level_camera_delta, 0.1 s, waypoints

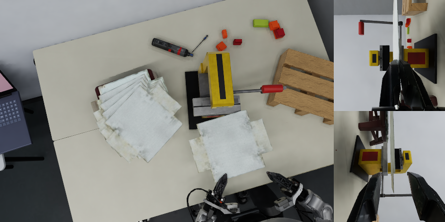R 363 1097 -63, -83 -1 56, 1 -100 -1, 35. L 202 1094 -71, 44 0 90, 1 100 0, 2. Camera 1261, 0 99 14, 100 0 0

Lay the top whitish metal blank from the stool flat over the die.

R483498516500487500499 L500501499500500501498
